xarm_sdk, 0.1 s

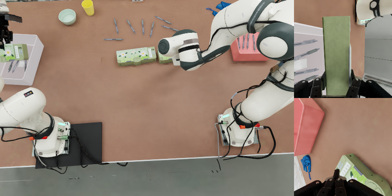R 416 -306 123, 40 -58 -71, -47 54 -70, 0. L 454 775 185, -82 3 -57, -57 2 82, 48. Camera -247 -3 1105, 35 -2 -94, -5 -100 0
right.set_servo_cartesian([416.3, -306.0, 122.9, -135.7, -3.1, -142.3])
right.set_gripper_position(3)
left.set_servo_cartesian([453.9, 775.1, 184.7, 125.0, -0.2, -92.2])
left.set_gripper_position(461)

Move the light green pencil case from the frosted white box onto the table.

right.set_servo_cartesian([416.6, -305.9, 119.6, -135.8, -3.6, -142.5])
left.set_servo_cartesian([450.7, 776.2, 185.9, 124.8, 0.0, -92.6])
left.set_gripper_position(102)
